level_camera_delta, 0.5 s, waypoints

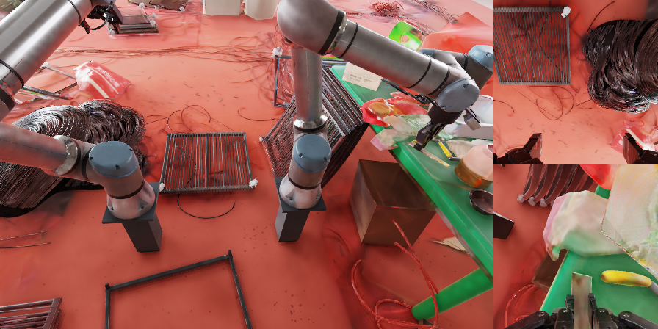R 624 545 659, 0 100 1, 84 0 55, 17. L -452 323 904, -4 87 50, -100 0 -9, 87. Camera 1057, 4 71 70, 100 -6 0

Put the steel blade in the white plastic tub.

R635367636500485500483
